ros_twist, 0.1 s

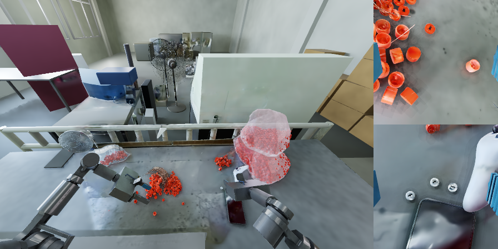R 393 -237 108, 67 9 -74, 14 -99 0, 74. L 347 194 67, -11 -74 -67, -93 -17 34, 74. Base. Camera 55 -1 727, 80 0 -61, 1 -100 0

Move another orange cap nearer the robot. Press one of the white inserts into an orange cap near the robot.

right_twist: {linear: {x: 0.000, y: 0.000, z: 0.000}, angular: {x: 0.00, y: 0.00, z: 0.00}}
right_gripper: {position: 0.035}
left_twist: {linear: {x: 0.000, y: 0.000, z: 0.000}, angular: {x: 0.00, y: 0.00, z: 0.00}}
left_gripper: {position: 0.074}
cmd_vel: {linear: {x: 0.000, y: 0.000}, angular: {z: 0.00}}
